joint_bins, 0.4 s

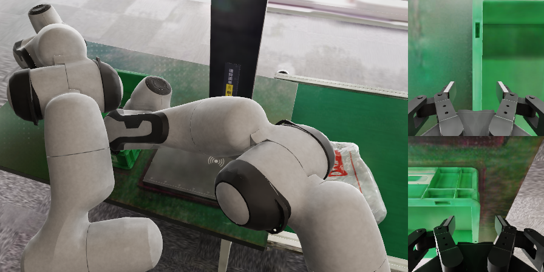R joints 48 42 14 -89 21 153 79, 375 458 147, -5 52 -85, -100 -10 0, 60. L joints 30 46 17 -74 -20 124 1, 589 749 144, 14 0 -99, 10 -100 1, 60. Camera -134 -19 939, 61 22 -76, 34 -94 0

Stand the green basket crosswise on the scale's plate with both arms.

131 133 126 136 126 125 131 181 128 128 128 128 128 128 128 179
